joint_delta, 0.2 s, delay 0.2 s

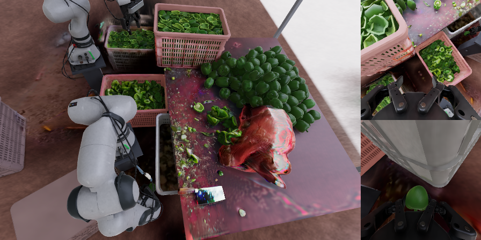R joints -108 81 8 -108 32 151 -149, 39 -664 32, 50 42 -76, 28 -91 -31, 63. L joints 110 52 -136 -161 36 128 -1, 322 190 621, 14 -21 -97, -82 -57 0, 89. Camera 68 -814 1302, 29 38 -88, 88 -46 9

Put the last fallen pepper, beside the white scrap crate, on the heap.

R548360454420469409571460
